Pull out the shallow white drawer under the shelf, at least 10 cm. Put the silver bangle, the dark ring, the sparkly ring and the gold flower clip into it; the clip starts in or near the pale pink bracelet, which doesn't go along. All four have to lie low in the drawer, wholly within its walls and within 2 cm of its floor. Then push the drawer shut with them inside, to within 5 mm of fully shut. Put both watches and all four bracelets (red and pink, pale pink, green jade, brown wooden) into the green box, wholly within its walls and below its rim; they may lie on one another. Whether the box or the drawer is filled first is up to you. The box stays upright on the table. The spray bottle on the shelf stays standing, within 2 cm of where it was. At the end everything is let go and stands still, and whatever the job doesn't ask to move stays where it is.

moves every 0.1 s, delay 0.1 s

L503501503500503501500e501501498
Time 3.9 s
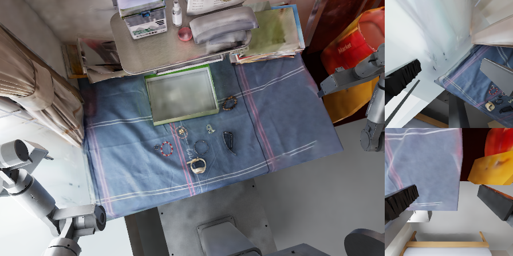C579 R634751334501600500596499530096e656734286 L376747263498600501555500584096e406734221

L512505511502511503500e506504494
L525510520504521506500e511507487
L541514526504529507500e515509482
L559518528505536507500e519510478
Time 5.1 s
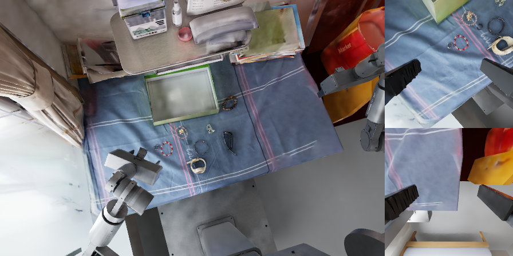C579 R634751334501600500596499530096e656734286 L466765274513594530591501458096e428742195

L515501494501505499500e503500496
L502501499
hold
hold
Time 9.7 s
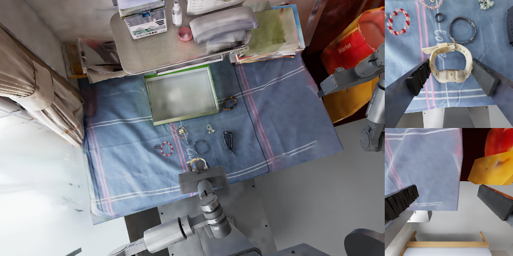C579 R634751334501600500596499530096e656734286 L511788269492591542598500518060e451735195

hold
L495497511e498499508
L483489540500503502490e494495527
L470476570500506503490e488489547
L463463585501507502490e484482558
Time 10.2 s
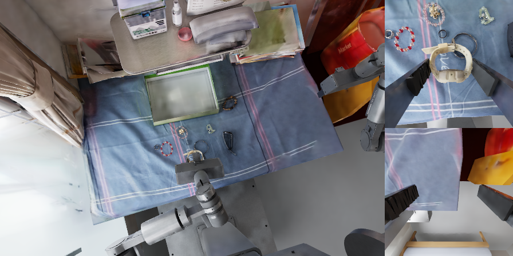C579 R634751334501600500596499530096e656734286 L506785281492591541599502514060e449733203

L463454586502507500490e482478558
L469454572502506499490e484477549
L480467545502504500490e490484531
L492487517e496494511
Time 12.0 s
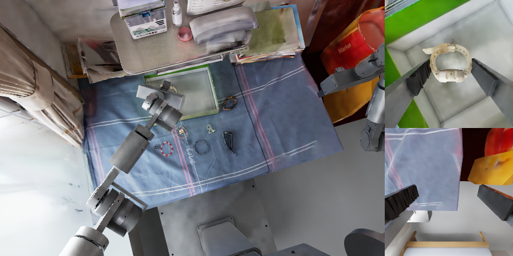C579 R634751334501600500596499530096e656734286 L481785345513591540595500469060e440713240

L496503505e499498502
hold
hold
hold
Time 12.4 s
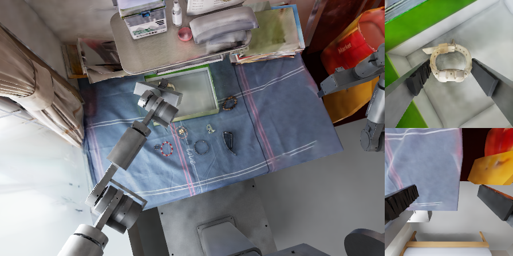C579 R634751334501600500596499530096e656734286 L479787348514590540594500467060e439712242

hold
L500503500
L500507500
L500508499
L500506499
L500506500
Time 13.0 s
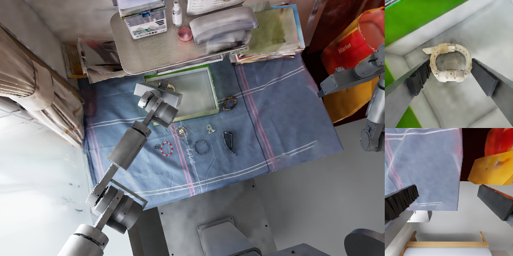C579 R634751334501600500596499530096e656734286 L479789348514590540594500467060e440712242

L501506500
L501503500
L500500500500500500514
L500500500500500500514
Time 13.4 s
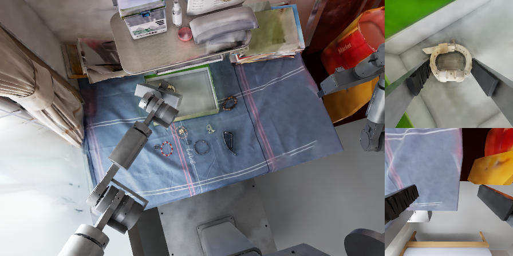C579 R634751334501600500596499530096e656734286 L479791348514590540594500467063e440711242

L500500500500500500507
hold
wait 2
L500494500500500500504
L500488500
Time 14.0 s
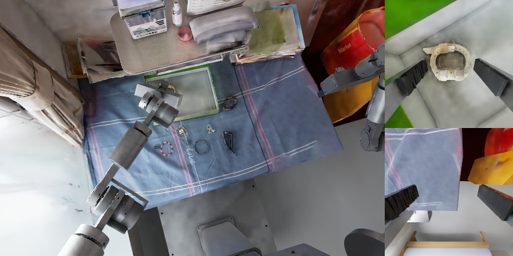C579 R634751334501600500596499530096e656734286 L479791348514590540594500467076e440711242

L500487500e491499503
L500491500e491498504
L498497501
hold
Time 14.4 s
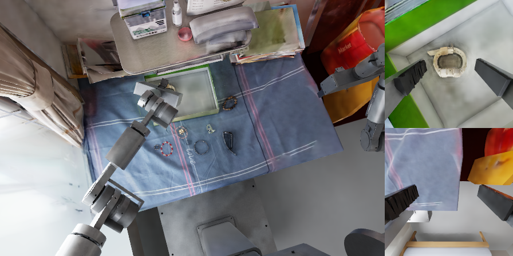C579 R634751334501600500596499530096e656734286 L479786348514590540594500467078e437712242

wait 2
L502497497499500500500e502499500
L506488489496500501500e503499500
L509479481494500501500e503500499
L509474479494499501500e503502498
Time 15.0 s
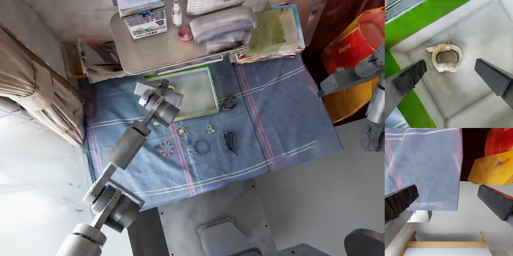C579 R634751334501600500596499530096e656734286 L480783344513592536594500467078e438711243

L506476480495499501500e503502498
L503484487497500501500e502502498
L502495495e501501499
hold
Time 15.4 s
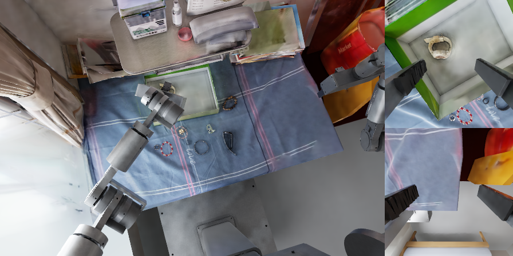C579 R634751334501600500596499530096e656734286 L482775337511595530595499468078e439712242

hold
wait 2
L513502480498502501500e507508490
L539503437494506503500e523522468
L551500409491508503500e534528452
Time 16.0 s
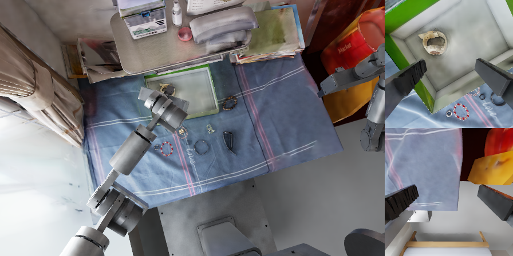C579 R634751334501600500596499530096e656734286 L487775328510596527594500465078e442714238

L537497427493505501500e527521460
L515498470e511508482
L503500495
hold
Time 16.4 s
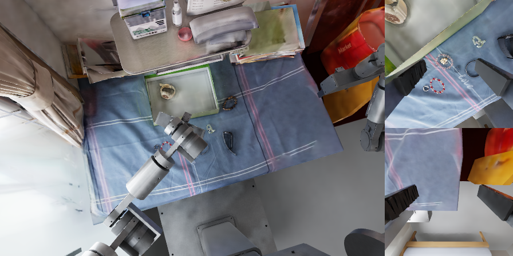C579 R634751334501600500596499530096e656734286 L499774305509598519592499460078e451721225

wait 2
L495516500499500501500e499503497
L485546499497500502500e498507491
L483551496497500502500e497508490
L492524496e498504495
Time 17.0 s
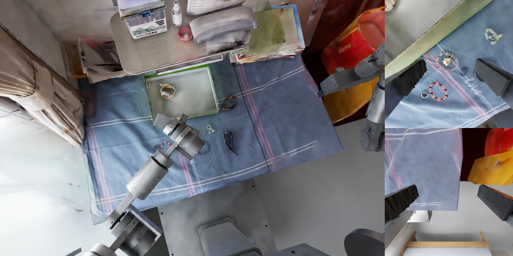C579 R634751334501600500596499530096e656734286 L495786305508598517591500460078e450723224

L498504499
hold
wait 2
L500506500
L500511500
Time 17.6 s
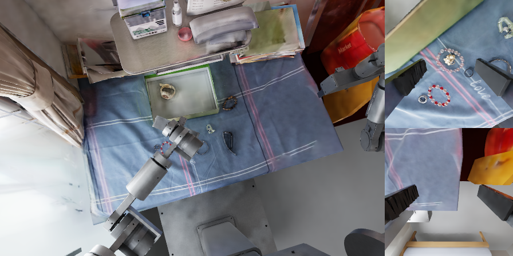C579 R634751334501600500596499530096e656734286 L494790305507598516592500460078e450724222

L500511499
L500509499e490500505
L500508500e488500507
L498508502
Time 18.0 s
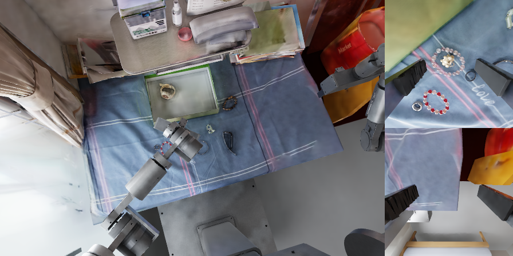C579 R634751334501600500596499530096e656734286 L494795304507598516591500460078e448724223

L499507500
L500505499
L500502500500499500460
L500500500500499500460e495499504
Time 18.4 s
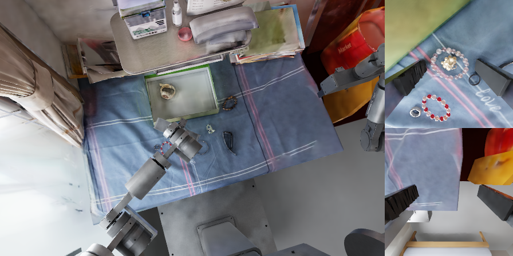C579 R634751334501600500596499530096e656734286 L494797304507598516592500460068e447724224

L500500500500500500460e494499504
L498500501500500500460
L500500500500500500460
L500499500
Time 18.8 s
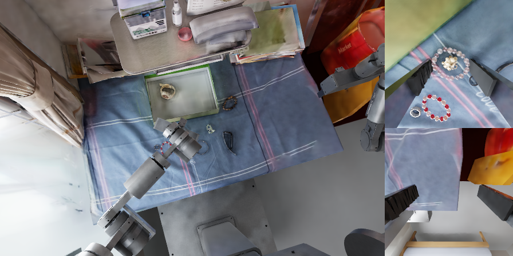C579 R634751334501600500596499530096e656734286 L494797305507598516592500460058e445724224

L500498501
L500493501
L500488501
L500486501e491497508
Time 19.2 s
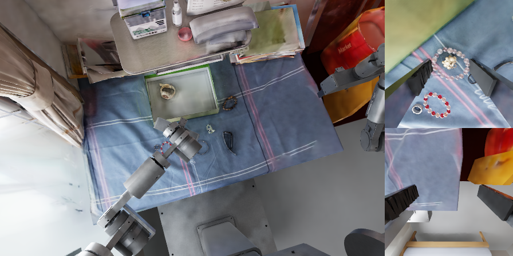C579 R634751334501600500596499530096e656734286 L494795305507598516592500460058e445724225

L500488500e489497509
L499495501
hold
hold
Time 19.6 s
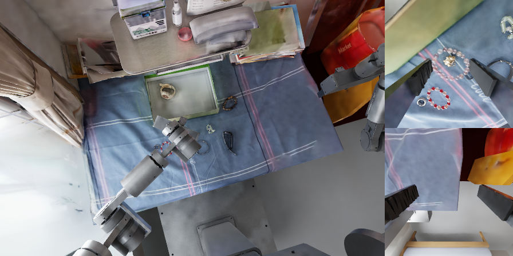C579 R634751334501600500596499530096e656734286 L494791305507598516592500460058e443723227

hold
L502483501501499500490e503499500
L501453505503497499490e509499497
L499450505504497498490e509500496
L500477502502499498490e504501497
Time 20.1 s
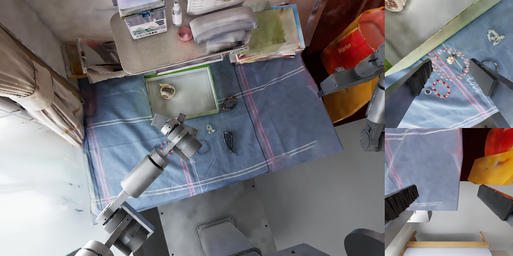C579 R634751334501600500596499530096e656734286 L494779306507598519593501463051e445723227

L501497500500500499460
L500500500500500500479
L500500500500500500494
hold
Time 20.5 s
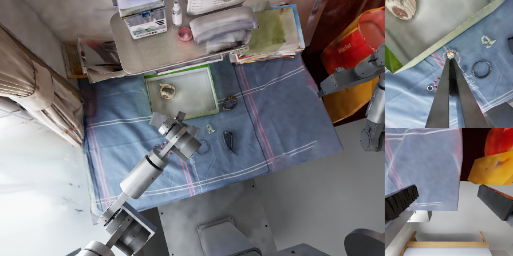C579 R634751334501600500596499530096e656734286 L494776306508598520593500463000e446723226

hold
L500500500500500500540
L500500500500500500540
L500500500500500500540
L500500500500500500527
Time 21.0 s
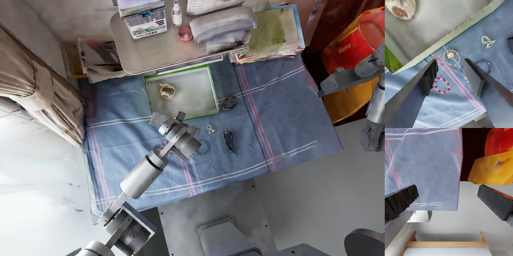C579 R634751334501600500596499530096e656734286 L494776306508598520593500463049e446723226

L500500500500500500509
hold
hold
hold
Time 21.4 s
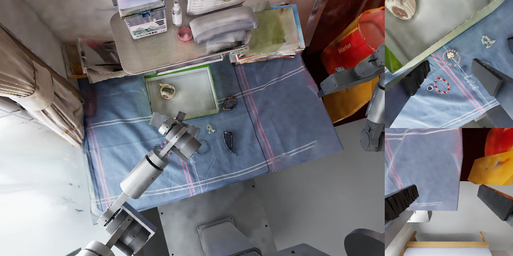C579 R634751334501600500596499530096e656734286 L494776306508598520593500463066e446723226

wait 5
L500501500500498500500e501500500
L501504501499493500500e503499500
L501508502498487500500e507497501
L502511503498482500500e509496500
L503514502498479500500e511495500
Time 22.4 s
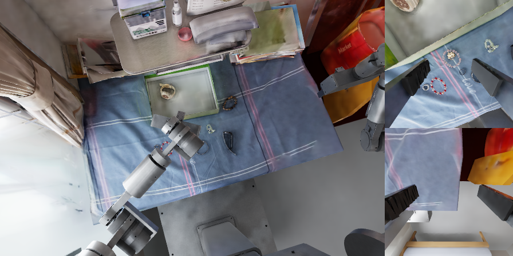C579 R634751334501600500596499530096e656734286 L494778307505598519597499478066e448722226

L502515501499478500500e512495499
L502515500499477500500e513494499
L503515499498477500500e513493500
L503514498499479500500e512493501
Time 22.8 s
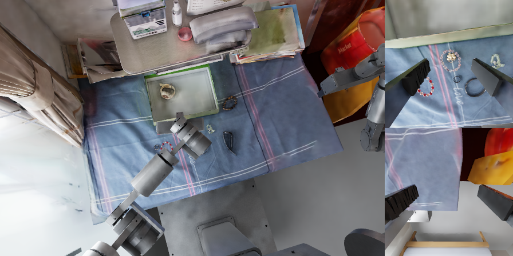C579 R634751334501600500596499530096e656734286 L495785307499598517599499513066e453719226

L502511498500483501500e509495500
L501508498500487501500e508495500
L501505499500492500500e505497500
L501502499e502499500
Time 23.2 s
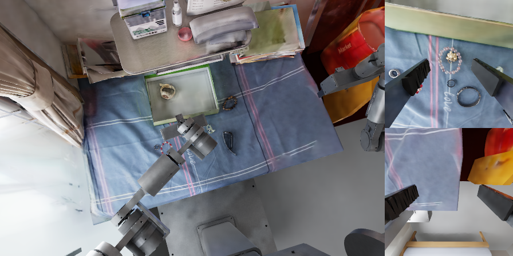C579 R634751334501600500596499530096e656734286 L495789307494598516593500536066e457717226

hold
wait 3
L500506500500501500500
L500511500
L500511499500501500500
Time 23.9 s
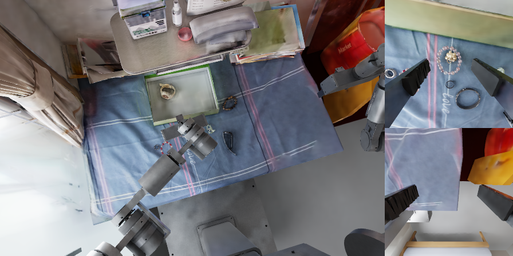C579 R634751334501600500596499530096e656734286 L496791307494599516593500536066e457717226

L500510500500502500500
L499510500e491500506
L499508499e489500507
L497507501
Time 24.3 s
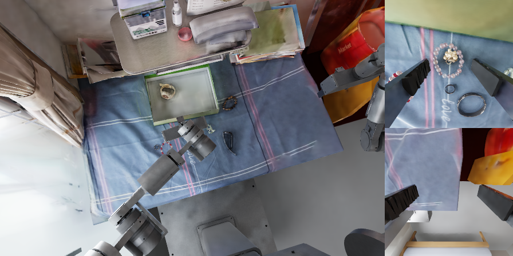C579 R634751334501600500596499530096e656734286 L496796306495599516594499534066e455717227

L499504501500501501500
L500501500500501501460
L501500500500500500460
L500500500500500500460
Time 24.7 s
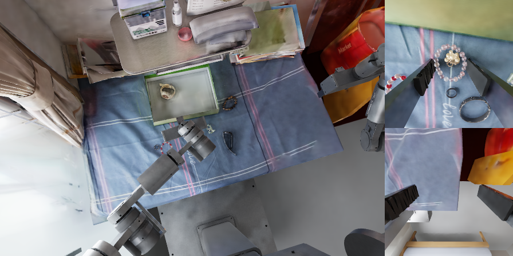C579 R634751334501600500596499530096e656734286 L496797306494598516594500534050e455717228

L500500500500500500460
L500500500500500500460
L499499502
L499498505
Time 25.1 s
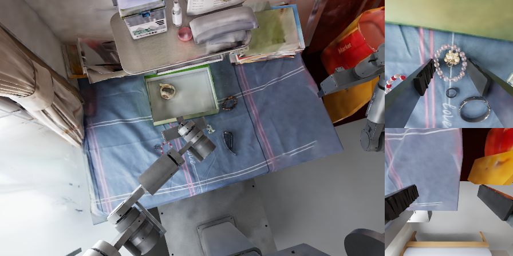C579 R634751334501600500596499530096e656734286 L496797307494598516594500534050e455717228

L500499504e492497508
L501493501e490499507
L498487501
L500487501
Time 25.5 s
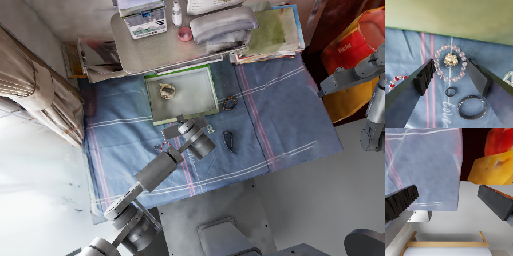C579 R634751334501600500596499530096e656734286 L496795307494599516594500533050e453716231

L500489501
L500494500
Le494500503
Le494500503
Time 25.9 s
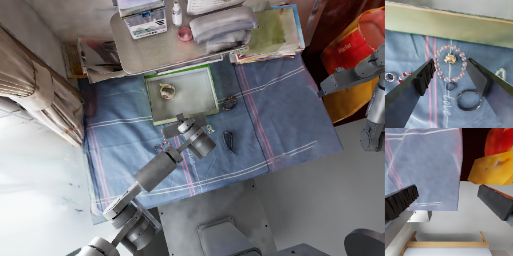C579 R634751334501600500596499530096e656734286 L496791307494599516594500533050e452716231

L498500501
hold
hold
hold
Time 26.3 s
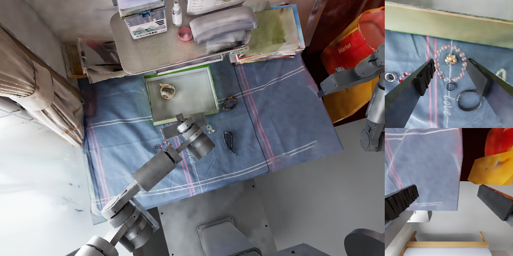C579 R634751334501600500596499530096e656734286 L496791308494598516594500534050e451716232

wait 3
L502483500501505502490e502501498
L502452498503513505490e508501494
L501449497503513505490e509502492
L501477498502505502490e505501497
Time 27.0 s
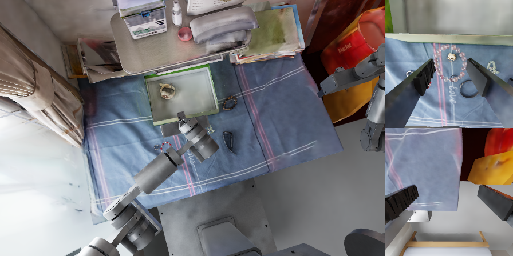C579 R634751334501600500596499530096e656734286 L495778307491598520597505522050e452716231

L501496500
hold
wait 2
L488500519504501500490e492501504
L463496554512503500490e476504510
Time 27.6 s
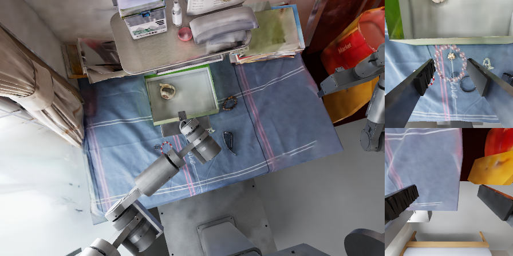C579 R634751334501600500596499530096e656734286 L495775309491597523598505519050e452717230

L457493557513503501490e473504510
L478497525506501501490e487502505
L496500504
hold
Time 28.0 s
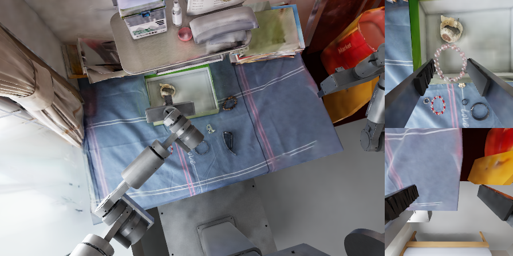C579 R634751334501600500596499530096e656734286 L483773325491593536598503517050e445718233

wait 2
L498510502500502499490e499502499
L493532506499505498490e496506496
L489547506498507498490e495507495
L491538503498505498490e497505496
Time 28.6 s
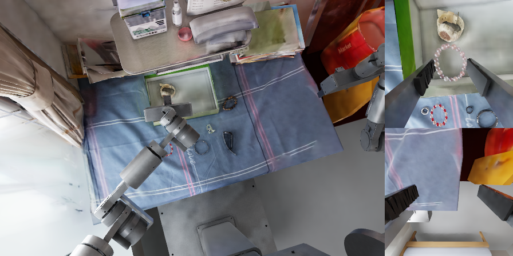C579 R634751334501600500596499530096e656734286 L482783327495593536599501511050e444719232

L495516500e499502499
L499502500
hold
hold
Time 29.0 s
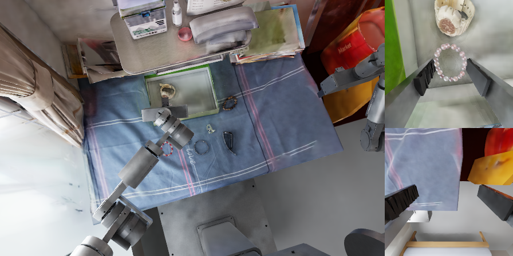C579 R634751334501600500596499530096e656734286 L480789328497594534600500509049e443720231

hold
L500503500
L500506500
L500506500
L500505499
L500505499e494499503
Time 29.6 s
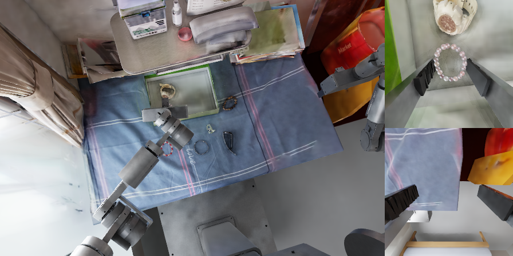C579 R634751334501600500596499530096e656734286 L480791328497594534600500508049e443720231

L500505500e492499505
L498503501
L499503500
L500503500
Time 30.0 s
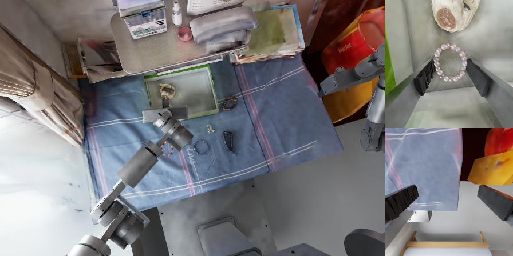C579 R634751334501600500596499530096e656734286 L480793328497594534600500508049e441720232

L500501500500500500514
L500500500500500500514
L500500500500500500507
hold
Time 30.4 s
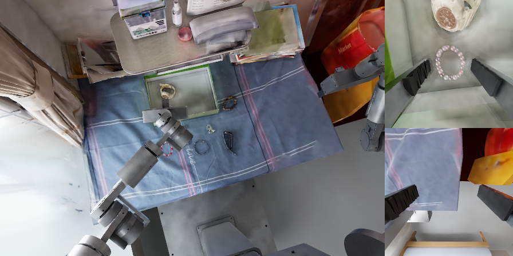C579 R634751334501600500596499530096e656734286 L480794328497594534600500508065e441720232

hold
hold
L500494500
L500488500
L500493501
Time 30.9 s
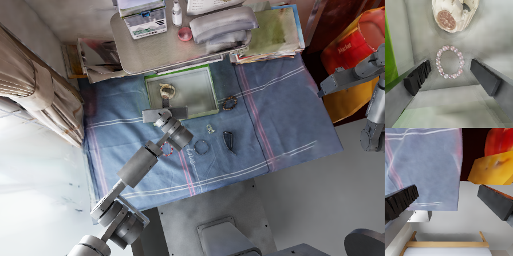C579 R634751334501600500596499530096e656734286 L480792327497594534600500508064e441720232

Le494498504
Le494499504
hold
hold
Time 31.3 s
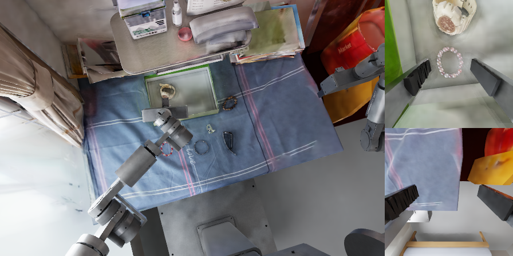C579 R634751334501600500596499530096e656734286 L480791328497594534600500508064e439720233

hold
hold
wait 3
L501494498499502501500e500500500
L503478494498508503500e499500501
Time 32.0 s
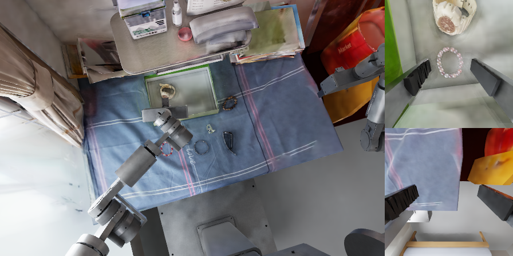C579 R634751334501600500596499530096e656734286 L480791327497594534600500508064e439720233

L504461489498515504500e498500500
L502450485498518505500e498501500
L498450483497518505500e499500501
L496458485498516504500e500499501
